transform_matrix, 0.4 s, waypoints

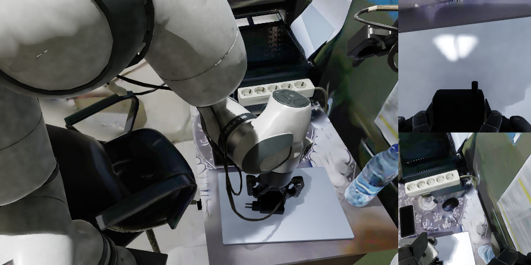R 351 -236 407, 50 1 -87, -1 -100 -2, 89. L 249 -81 29, -9 0 -100, 8 -100 0, 65. Camera -101 -4 712, 64 18 -75, 17 -98 -9
right matrix: 0.866 -0.011 0.501 0.351 -0.020 -1.000 0.013 -0.236 0.500 -0.021 -0.865 0.407; gripper: 0.089
left matrix: 0.993 0.077 -0.094 0.249 0.077 -0.997 -0.004 -0.081 -0.094 -0.003 -0.996 0.029; gripper: 0.065

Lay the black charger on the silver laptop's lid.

right matrix: 0.866 -0.011 0.501 0.351 -0.020 -1.000 0.013 -0.236 0.500 -0.021 -0.866 0.407
left matrix: 0.992 0.089 -0.093 0.253 0.088 -0.996 -0.009 -0.093 -0.093 0.001 -0.996 0.026; gripper: 0.040
